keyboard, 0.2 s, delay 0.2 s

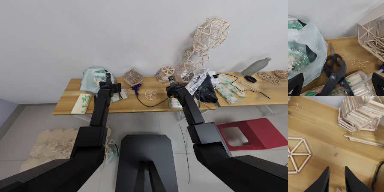R 194 534 381, -18 68 71, 92 -13 36, 22. L -244 502 400, -7 51 85, 99 13 1, 99. Base. Camera 659, 0 87 50, 100 0 0

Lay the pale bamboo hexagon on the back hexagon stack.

R> a15 f7 k2 q4
